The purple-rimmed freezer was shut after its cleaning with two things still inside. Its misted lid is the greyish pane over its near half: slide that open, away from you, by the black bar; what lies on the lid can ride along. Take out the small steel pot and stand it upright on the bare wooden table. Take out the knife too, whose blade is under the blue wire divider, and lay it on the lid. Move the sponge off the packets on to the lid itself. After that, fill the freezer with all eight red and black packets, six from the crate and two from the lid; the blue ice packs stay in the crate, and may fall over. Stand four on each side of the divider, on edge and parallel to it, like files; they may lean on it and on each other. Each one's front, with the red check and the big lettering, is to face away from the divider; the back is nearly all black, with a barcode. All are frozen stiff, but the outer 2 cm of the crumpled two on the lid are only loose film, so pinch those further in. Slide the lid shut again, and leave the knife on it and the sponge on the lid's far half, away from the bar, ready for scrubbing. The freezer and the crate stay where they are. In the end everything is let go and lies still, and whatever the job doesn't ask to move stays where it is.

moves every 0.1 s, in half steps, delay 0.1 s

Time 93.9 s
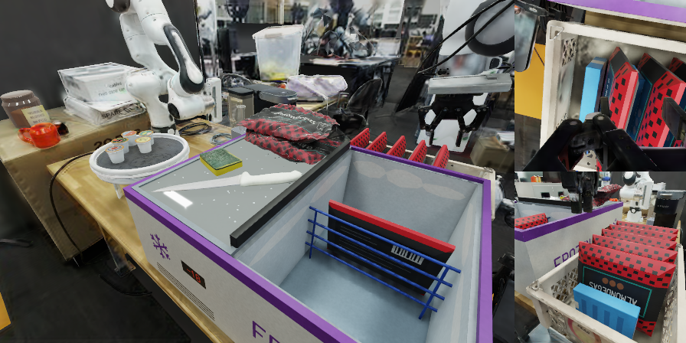C530 R630567407513599494416514552054e670452313

R525530548496524499500
R523532547496520499500
R511526539498514498500
R503526536498508500500
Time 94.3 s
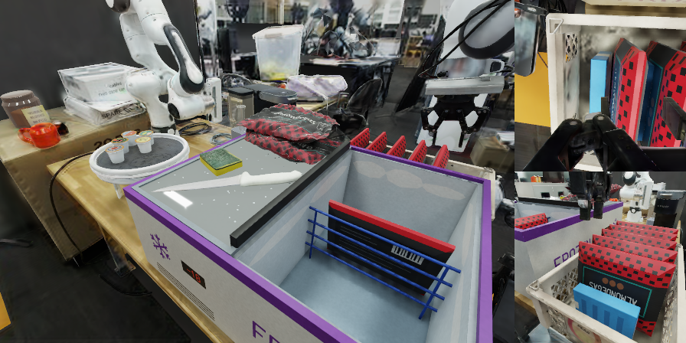C530 R635570411513599490422516560054e667453316

R496528533
R495528529
R497528529500502502500
R497526529
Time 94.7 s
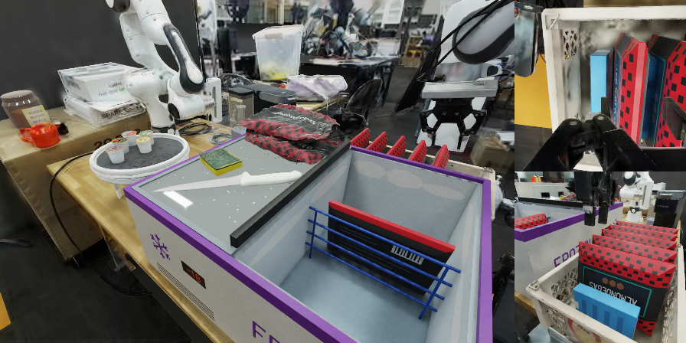C530 R636573413513599490424517562054e664454318

R497526529
R497526527
R497522525
R494518521
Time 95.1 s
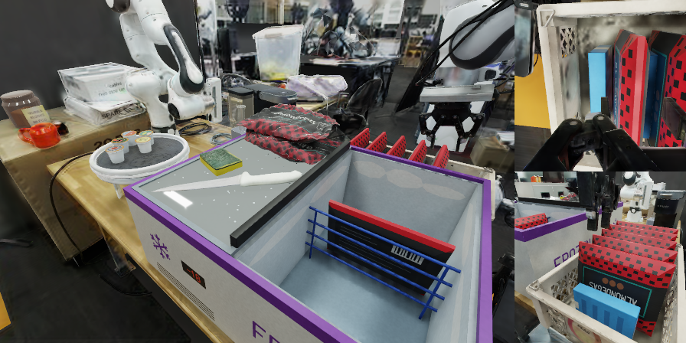C530 R637575414514599490425517564054e662454320

R493512520
R492510520499496504500
R492510520499496504500
R491510518499496504500
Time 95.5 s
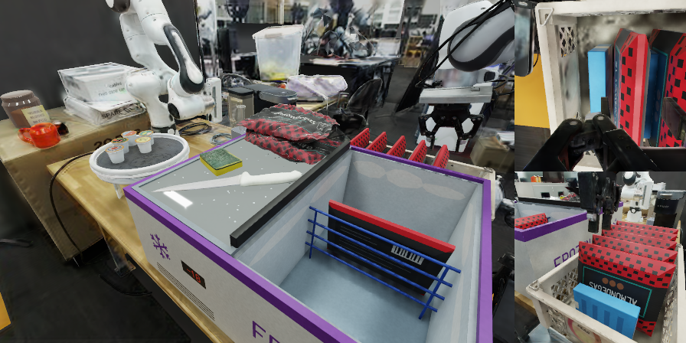C530 R637576415513599490425517564054e661454320

R495510515
R496508511
R495504505
R494500501
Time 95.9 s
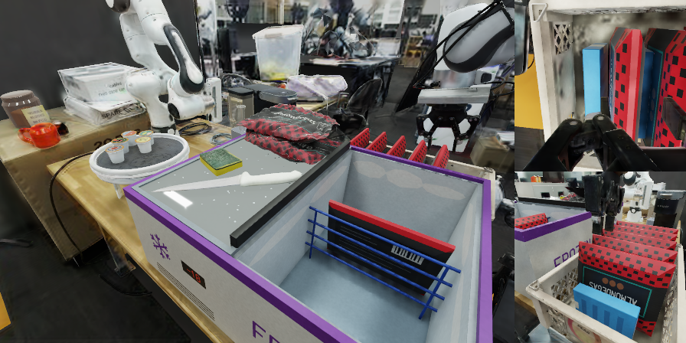C530 R637577417512599489424516563054e659455322

R496498499
R498496498
R502496498
R501498496
